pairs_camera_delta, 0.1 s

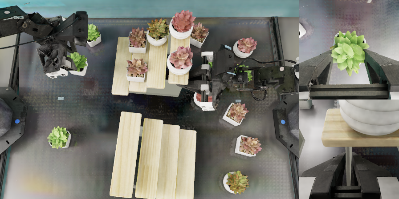R 84 -49 735, -93 3 37, 8 -95 29, 7. L -210 -111 738, 30 27 92, 6 95 -30, 42. Camera 811, 2 -29 -96

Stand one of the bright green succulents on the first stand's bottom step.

R: grip=-7 | L: position x=+42 y=+3 z=-5 rotation rx=+0.6 ry=-0.7 rz=-2.0 grip=-42
